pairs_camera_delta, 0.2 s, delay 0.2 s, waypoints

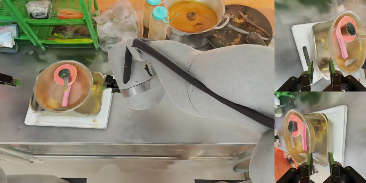R -104 -13 856, -63 10 77, 75 33 57, 38. L -472 -35 880, 62 16 77, 78 -2 -63, 38. Camera 924, -2 -43 -90

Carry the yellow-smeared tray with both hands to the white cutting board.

R: position x=+5 y=+2 z=-7 rotation rx=-1.2 ry=-0.7 rz=-0.2 grip=-1 | L: position x=-5 y=+4 z=-10 rotation rx=-1.5 ry=-0.9 rz=-0.5 grip=+1
